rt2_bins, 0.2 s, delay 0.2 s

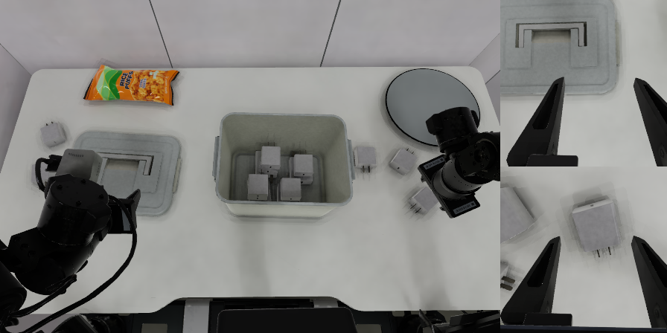R 273 -345 66, 11 -24 -96, -92 -38 -1, 61. L 238 247 173, 70 -4 -71, -6 -100 -1, 61. Camera 77 27 673, 38 0 -92, 0 -100 0

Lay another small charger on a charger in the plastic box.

0 129 127 123 126 128 139 93 128 128 128 128 128 128 93
